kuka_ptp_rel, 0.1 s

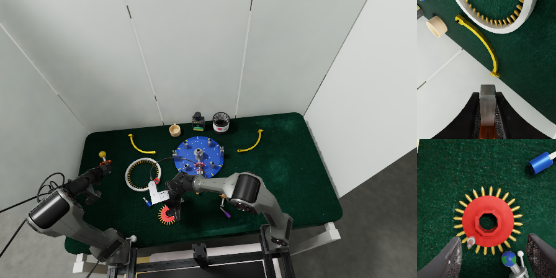R joints 65 118 -78 19 42 -52, 144 116 79, -10 33 -94, 97 24 -1, 59. L joints 44 96 -35 -79 54 -96, 319 379 137, 71 -42 -57, -9 74 -67, 12. Camera -141 -42 1051, 53 -3 -85, -8 -100 -1

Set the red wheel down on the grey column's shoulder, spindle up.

R: PTP_REL {A1 0.06, A2 0.01, A3 0.00, A4 -0.03, A5 0.00, A6 0.08}
R: GRIP(59.0)
L: GRIP(0.6)
